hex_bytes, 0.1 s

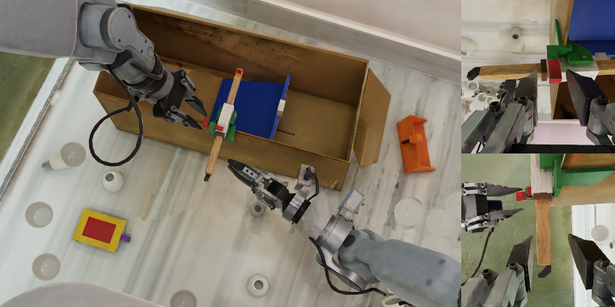R 5 988 287, -82 0 57, 0 100 0, 35. L -56 944 363, 48 87 -14, 29 0 96, 27. Camera 1211, 0 95 30, 100 0 0

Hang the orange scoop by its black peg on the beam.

7FC7FF811800800800A428007F4814800800800B9C
